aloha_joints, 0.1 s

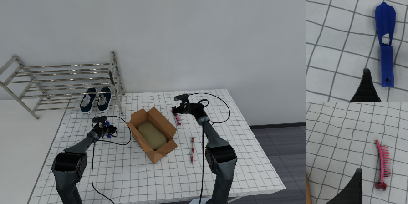R joints 5 115 -99 12 40 -15, 534 -206 183, 62 20 -76, 29 -96 -1, 75. L joints -10 110 -70 24 29 -46, 454 273 63, 47 14 -87, 29 -96 0, 61. Camera -73 -9 926, 67 -3 -74, -4 -100 1
[-0.180, 1.927, -1.229, 0.413, 0.508, -0.803, 0.61, 0.079, 2.001, -1.735, 0.202, 0.704, -0.260, 0.75]

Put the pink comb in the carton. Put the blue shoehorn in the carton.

[-0.180, 1.927, -1.229, 0.413, 0.507, -0.803, 0.62, 0.067, 2.073, -1.703, 0.220, 0.621, -0.289, 0.76]
